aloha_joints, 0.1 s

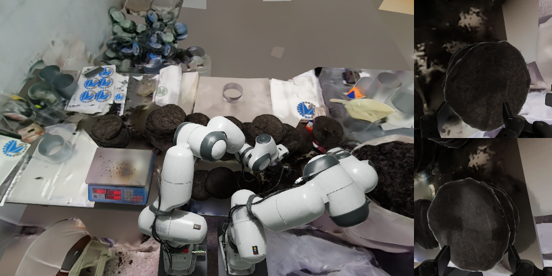R joints -85 33 22 -117 7 127 -53, 278 -557 176, 13 43 -89, -27 -85 -45, 79. L joints -11 43 -41 -122 10 168 -32, 332 -403 181, -13 -43 -89, -28 -85 45, 76. Camera -189 16 1408, 53 -1 -85, -1 -100 0
[-0.190, 0.759, -0.710, -2.126, 0.181, 2.927, -0.562, 0.85, -1.487, 0.578, 0.380, -2.037, 0.126, 2.210, -0.918, 0.89]

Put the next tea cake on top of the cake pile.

[-0.191, 0.778, -0.712, -2.119, 0.189, 2.933, -0.571, 0.85, -1.491, 0.584, 0.382, -2.032, 0.133, 2.211, -0.926, 0.88]
